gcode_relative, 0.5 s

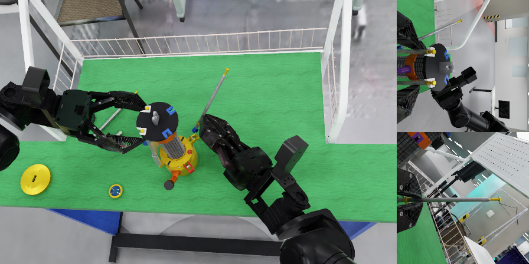R 496 -57 137, 74 68 0, 52 -57 -63, 6. L 442 36 217, -4 -96 -26, -100 5 0, 57. Camera 160 -200 874, 38 19 -91, 10 -98 -16

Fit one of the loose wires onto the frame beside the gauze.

T1 G91 G1 X-2.4 Y1.3 Z-3.7 A0.3 B0.0 C-0.2 S0.0
T2 G91 G1 X0.0 Y0.0 Z0.0 A0.0 B0.0 C0.0 S16.4
